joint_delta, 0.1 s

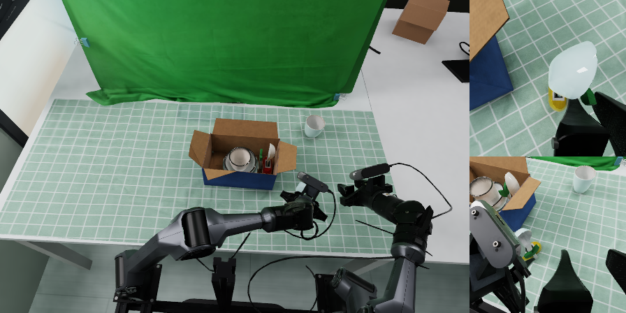R joints -28 55 -40 41 54 -66, 255 -298 200, 66 26 -71, 35 -94 -2, 47. L joints -73 127 -108 33 53 -59, 245 -194 89, 50 -26 -82, -49 -87 -2, 25. Camera -121 29 938, 52 1 -85, 6 -100 3

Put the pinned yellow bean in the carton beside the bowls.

R500500500500499500501 L502503496501486500499
